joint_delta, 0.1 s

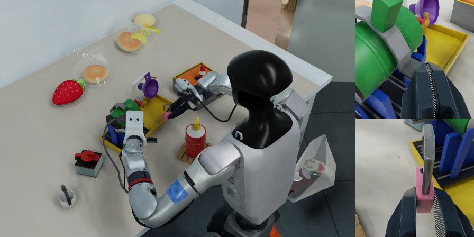R joints -46 -32 24 6 24 27 59, 329 9 92, 16 91 -38, 98 -18 -1, 13. L joints -20 62 -19 -15 -58 14 -15, 345 121 119, 69 -68 -26, -70 -71 -1, 0. Camera -424 649 1089, 52 -47 -72, -67 -74 0

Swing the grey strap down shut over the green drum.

R500500500500500500500487 L512487508502518505494500
